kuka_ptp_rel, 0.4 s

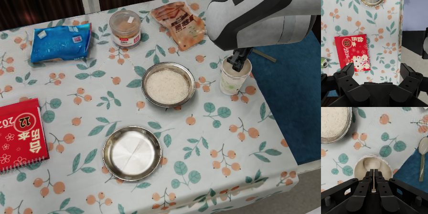R joints -7 8 1 -143 0 150 -92, 468 -303 97, -1 1 -100, 64 -77 -1, 2. L joints 0 -41 -1 -154 0 113 45, 327 244 309, -1 2 -100, -100 2 1, 85. Camera 6 25 814, 47 -13 -87, -25 -97 1

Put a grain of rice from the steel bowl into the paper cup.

R: PTP_REL {A1 0.26, A2 -0.08, A3 -0.13, A4 -0.18, A5 -0.43, A6 0.39, A7 0.60}
R: GRIP(17.5)
